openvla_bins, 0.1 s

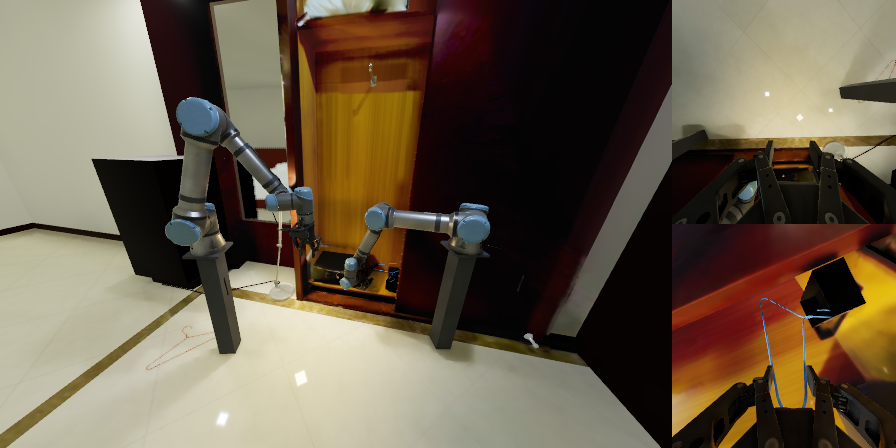R 283 312 1522, 74 -19 64, -29 77 57, 53. L -137 148 1012, -1 93 37, -96 -11 24, 57. Camera 1154, 1 -94 -35

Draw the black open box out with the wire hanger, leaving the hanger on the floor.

123 127 127 128 126 129 37 128 128 128 128 128 128 166
